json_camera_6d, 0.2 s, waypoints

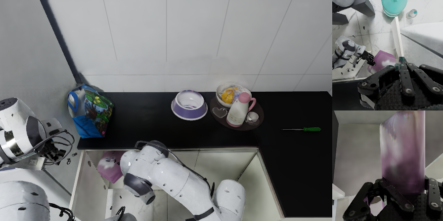R -303 387 1303, -63 -36 69, 18 80 58, 66. L -449 212 780, 1 68 74, -100 -6 6, 0. Camera 1389, 0 -67 -74
{"right": {"position": [-0.303, 0.387, 1.303], "rotation": [0.752, -0.488, 0.443, 0.177, 0.798, 0.577], "gripper": 0.066}, "left": {"position": [-0.449, 0.212, 0.780], "rotation": [-0.084, 0.734, -0.674, -0.996, -0.057, 0.061], "gripper": 0.000}}

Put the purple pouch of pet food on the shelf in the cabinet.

{"right": {"position": [-0.294, 0.390, 1.341], "rotation": [0.788, -0.458, 0.411, 0.113, 0.765, 0.634], "gripper": 0.029}, "left": {"position": [-0.449, 0.212, 0.780], "rotation": [-0.084, 0.734, -0.674, -0.996, -0.057, 0.061], "gripper": 0.000}}
